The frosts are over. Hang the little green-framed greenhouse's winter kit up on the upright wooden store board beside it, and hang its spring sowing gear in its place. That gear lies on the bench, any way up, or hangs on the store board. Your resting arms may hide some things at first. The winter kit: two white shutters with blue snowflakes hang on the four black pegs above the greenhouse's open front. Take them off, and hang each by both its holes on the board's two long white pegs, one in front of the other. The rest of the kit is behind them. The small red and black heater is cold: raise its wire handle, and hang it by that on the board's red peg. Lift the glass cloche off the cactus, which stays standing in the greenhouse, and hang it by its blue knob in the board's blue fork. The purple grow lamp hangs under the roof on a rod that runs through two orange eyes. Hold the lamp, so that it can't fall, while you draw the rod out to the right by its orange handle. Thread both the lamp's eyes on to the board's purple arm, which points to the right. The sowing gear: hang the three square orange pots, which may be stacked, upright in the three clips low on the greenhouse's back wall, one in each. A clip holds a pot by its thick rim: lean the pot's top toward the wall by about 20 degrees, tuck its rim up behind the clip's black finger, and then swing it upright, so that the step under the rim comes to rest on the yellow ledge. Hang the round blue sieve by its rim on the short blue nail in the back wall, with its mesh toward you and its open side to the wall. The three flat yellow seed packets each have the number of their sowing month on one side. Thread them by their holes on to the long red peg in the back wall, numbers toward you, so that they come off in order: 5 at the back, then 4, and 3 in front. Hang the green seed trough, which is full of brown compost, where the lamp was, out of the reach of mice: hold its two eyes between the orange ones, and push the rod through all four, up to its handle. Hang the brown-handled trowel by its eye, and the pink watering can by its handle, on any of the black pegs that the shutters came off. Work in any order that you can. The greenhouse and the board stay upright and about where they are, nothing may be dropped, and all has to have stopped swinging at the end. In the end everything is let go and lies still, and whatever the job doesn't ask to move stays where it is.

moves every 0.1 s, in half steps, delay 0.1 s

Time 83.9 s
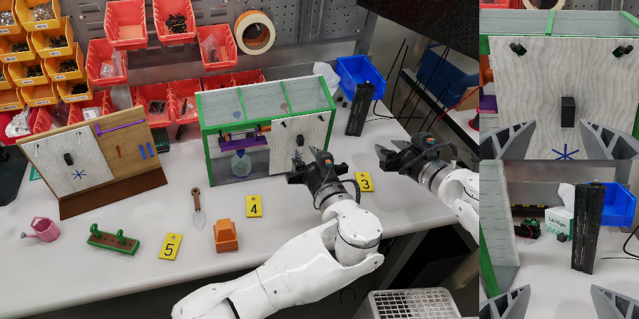C547 R592657407474532591596500527045e624619263 L537654403482514597598498518033e481659299

L517508499
L514504499
L509500498
L506498498
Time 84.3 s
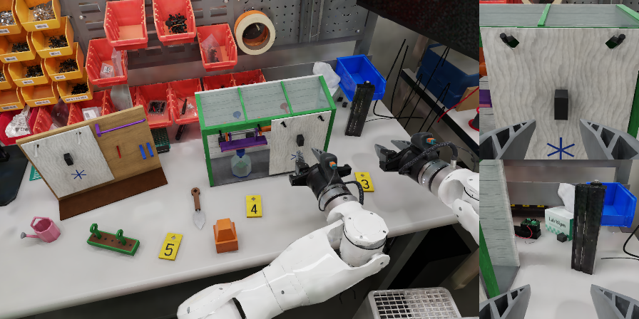C547 R592657407474532591596500527045e624619263 L539656403481515597598499519033e483658298

L504498499
L504498499
L504498499
hold
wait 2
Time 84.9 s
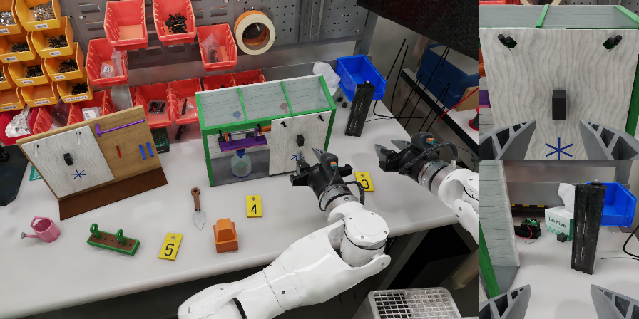C547 R592657407474532591596500527045e624619263 L539656403481514597598499519033e484658299

hold
L498502520
L494506535
L487508538
L489508531498498501500
L493504521
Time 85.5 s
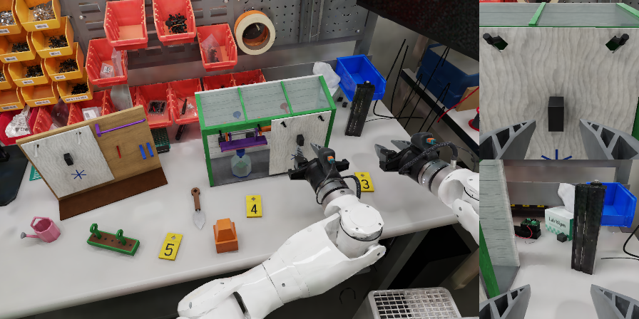C547 R592657407474532591596500527045e624619263 L539656409481513597598500519033e484656300

L495504517
L495504517
L494506515
L496506514
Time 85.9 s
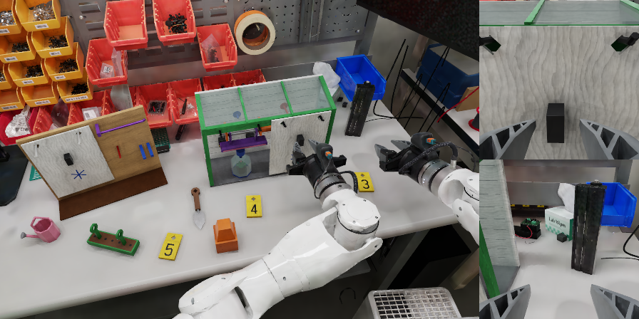C547 R592657407474532591596500527045e624619263 L538657412481513597598500519033e485654301

L496506514
L494504515
L496504511
L498502504
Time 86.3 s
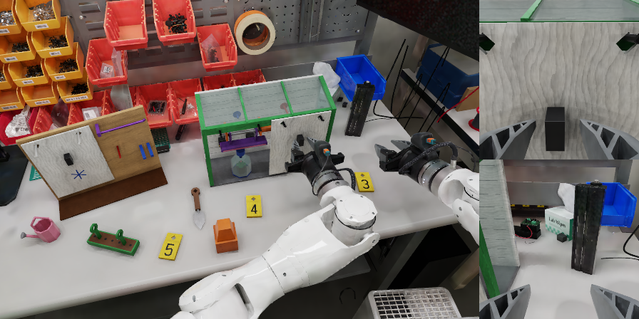C547 R592657407474532591596500527045e624619263 L537657415481513597598500519033e485653302

hold
L498502501497500500467
L497502500497500500467
L497502500499500498480
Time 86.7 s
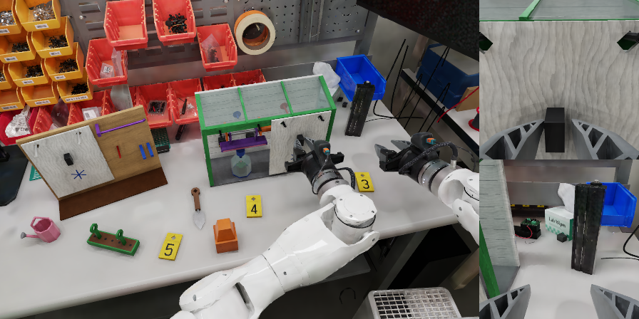C547 R592657407474532591596500527045e624619263 L537657415481514597598501519017e485653302

L498502501500500500486
L498504501500500500486
L498502501500500500486
hold
